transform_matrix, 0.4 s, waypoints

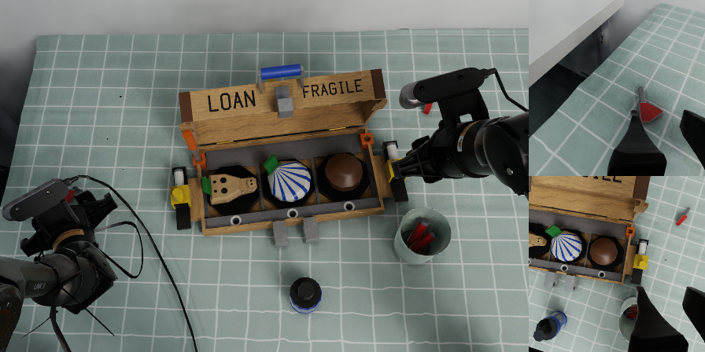R 298 -194 200, 40 13 -91, 32 -95 1, 36. L 292 339 44, 70 43 -58, 51 -86 -2, 43. Camera 3 0 849, 38 3 -93, 0 -100 -3
right matrix: 0.859 0.325 0.395 0.298 0.300 -0.946 0.126 -0.194 0.415 0.010 -0.910 0.200; gripper: 0.036
left matrix: 0.501 0.515 0.696 0.292 0.284 -0.857 0.430 0.339 0.818 -0.018 -0.575 0.044; gripper: 0.043

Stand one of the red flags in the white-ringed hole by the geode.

right matrix: 0.859 0.325 0.395 0.298 0.300 -0.946 0.126 -0.195 0.415 0.010 -0.910 0.200
left matrix: 0.499 0.500 0.708 0.313 0.279 -0.866 0.415 0.349 0.821 -0.010 -0.571 0.013
